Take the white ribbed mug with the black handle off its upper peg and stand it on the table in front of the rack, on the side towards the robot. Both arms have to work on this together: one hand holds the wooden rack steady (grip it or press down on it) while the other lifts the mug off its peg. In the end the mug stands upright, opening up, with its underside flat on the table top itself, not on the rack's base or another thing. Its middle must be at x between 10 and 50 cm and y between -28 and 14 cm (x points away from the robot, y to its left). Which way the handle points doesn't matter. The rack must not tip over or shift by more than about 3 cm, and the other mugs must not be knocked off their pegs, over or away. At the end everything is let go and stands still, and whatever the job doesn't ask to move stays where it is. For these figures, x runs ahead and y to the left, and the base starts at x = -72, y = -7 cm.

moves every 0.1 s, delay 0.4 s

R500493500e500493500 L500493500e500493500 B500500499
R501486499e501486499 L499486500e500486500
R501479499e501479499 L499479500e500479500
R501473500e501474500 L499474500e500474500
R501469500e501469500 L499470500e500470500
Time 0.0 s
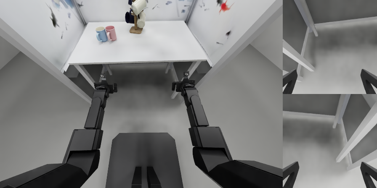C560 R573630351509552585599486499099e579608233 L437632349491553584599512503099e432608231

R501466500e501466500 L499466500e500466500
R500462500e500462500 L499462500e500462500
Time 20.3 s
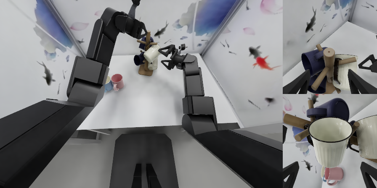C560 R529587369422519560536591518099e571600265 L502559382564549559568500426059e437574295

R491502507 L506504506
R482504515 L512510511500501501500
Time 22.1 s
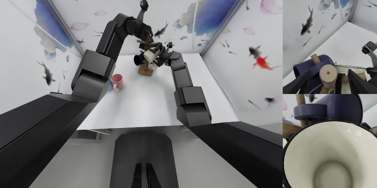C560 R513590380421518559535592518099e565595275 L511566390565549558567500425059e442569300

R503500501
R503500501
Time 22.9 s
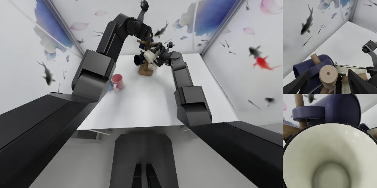C560 R514591380422519559535592518099e565594276 L511566390565550558567500426059e443569300

R500498500500500501460 L500499500500500500476
R500498500500500501460 L500499500500500500476
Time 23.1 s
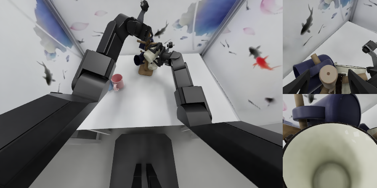C560 R514591380422519559535592518092e565594276 L511566390565550558567500426052e443569300

R500498500500500500460 L500500499500500500476
L501499499
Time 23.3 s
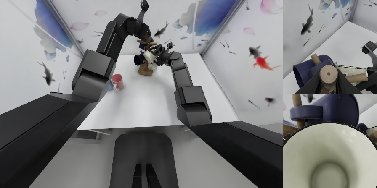C560 R514591380422519559535592517077e565594276 L511566391564550558567500426024e443569300

R500498500
R500498500
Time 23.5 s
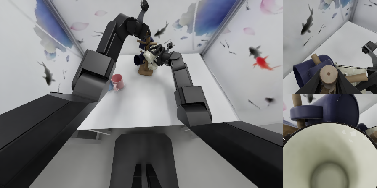C560 R514591380422519559535592517077e565594276 L511566391564550558567500426024e443569300

R500498500
hold
R499498500
R499498500
R500498500
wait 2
R505493496
R511488493
R519485485
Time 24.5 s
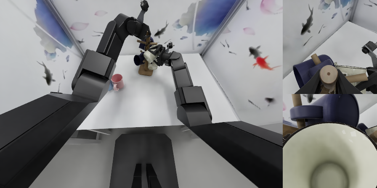C560 R514591380422519559535592517077e565594276 L511566391564550558567500426024e443569300

R525487479
R526485475
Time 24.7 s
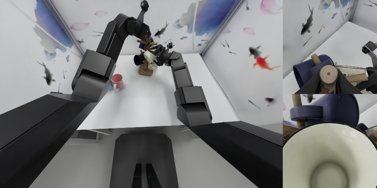C560 R514591380422520559535592516077e565594276 L511566391564550558567500426024e443569300

R526485475
R519492476505502496490
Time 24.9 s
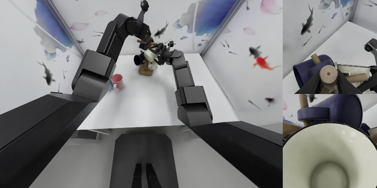C560 R516588379421520558536592517077e566595275 L511566390564550558567500426024e443569300

R512499477508503490490
R502507477508503485490
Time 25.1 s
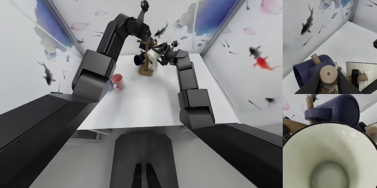C560 R520586375421520558536592517077e569596272 L511566390564550558567500426024e443569300

R496509477509502484490
R492511478509501484490
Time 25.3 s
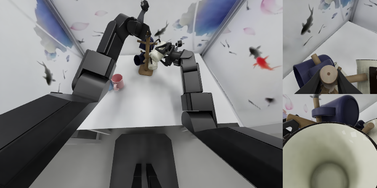C560 R524583370422519559536591518077e571598268 L511566390564550558567500426024e443569300

R493515479509502483490
R493520480509502483490
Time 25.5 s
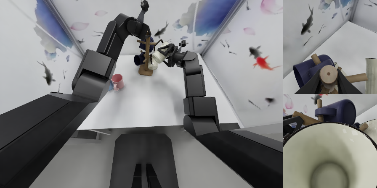C560 R527583367426523563545587522077e573600264 L511566390564550558567500426024e443569300

R492523480508501484490
R492527483508501484490
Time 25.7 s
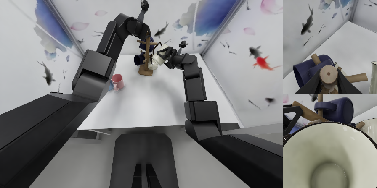C560 R527585364430527566555579526077e575601261 L511566390564550558567500426024e443569300

R493529485508502484490
R492534486507502484490
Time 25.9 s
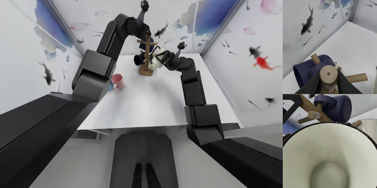C560 R526587361436530570565569530077e576602257 L511566390564550558567500426024e443569300

R491536486507501484490
R490540486506501484490
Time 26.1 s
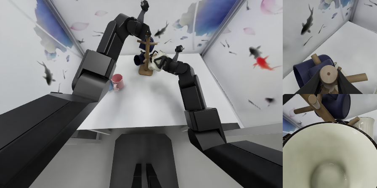C560 R525591358441533574574559533077e577603254 L511566390564550558567500426024e443569300

R492544487506502483490
R493545487505502484490
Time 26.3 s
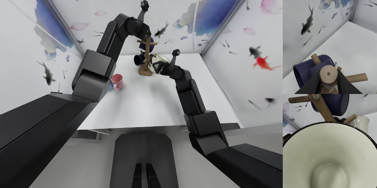C560 R524596356447534578581547535077e578604251 L511566390564550558567500426024e443569300

R493541488503502486490
R495530491501501491490
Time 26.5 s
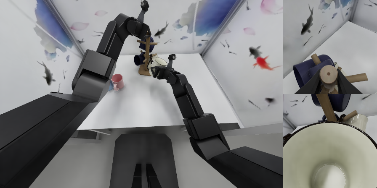C560 R523600355451534581586537536077e578605249 L511566390564550558567500426024e443569300

R496525493500500495490
R499522495501500496490
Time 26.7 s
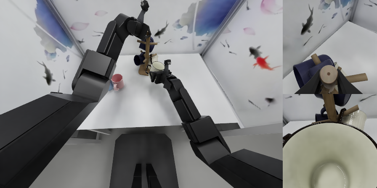C560 R521608354459533585591520536077e578605246 L511566390564550558567500426024e443569300

R499523495500501496490
R499523494499501496490
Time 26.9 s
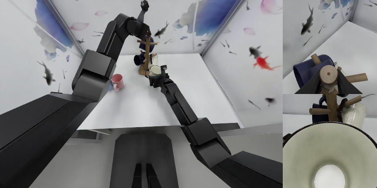C560 R521614352463534586593510535077e578606245 L511566390564550558567500426024e443569300

R497519494
R496516494499500498490
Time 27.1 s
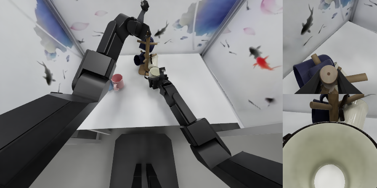C560 R521616352464534587593507535077e578606244 L511566390564550558567500426024e443569300

R496515494
R495516493499500499490
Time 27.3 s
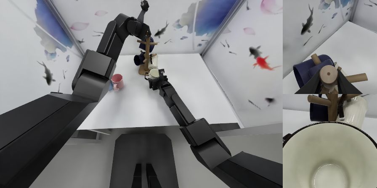C560 R521619352466533588594504534077e578606244 L511566390564550558567500426024e443569300

R496516493499500498490
R496513494
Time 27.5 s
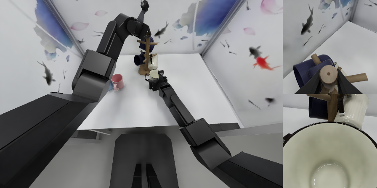C560 R521621352467533588594502534077e578606244 L511566390564550558567500426024e443569300

R496509495
R496507495
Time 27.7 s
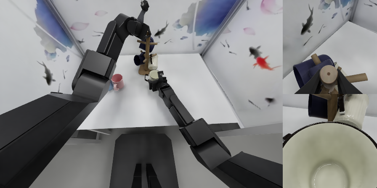C560 R521622352468533589594501534077e578606244 L511566390564550558567500426024e443569300

R496506495
R496506495
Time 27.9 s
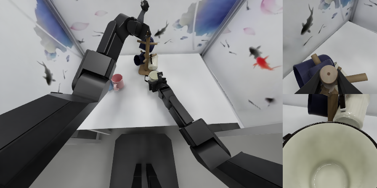C560 R521624352468533589594499534077e578606244 L511566390564550558567500426024e443569300

R497506495
R499504497
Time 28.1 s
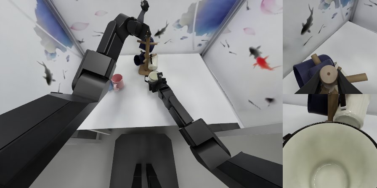C560 R521624352468534589594499534077e577606244 L511566390564550558567500426024e443569300

hold
hold
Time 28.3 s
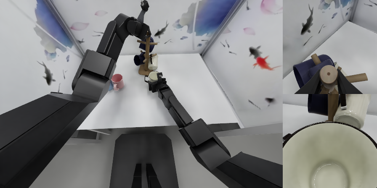C560 R521625352468534589594499534077e577606244 L511566390564550558567500426024e443569300

hold
R500502500
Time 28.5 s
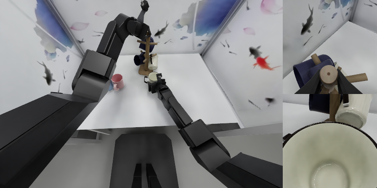C560 R520626351468534588594500534077e577606243 L511566390564550558567500426024e443569300

R500505500
R500507500
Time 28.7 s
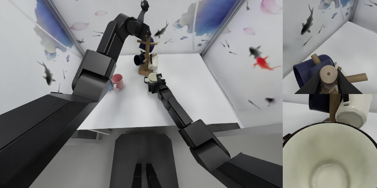C560 R520626351468535588594500534077e577606243 L511566390564550558567500426024e443569300

R499508499
R499507499
R499507499
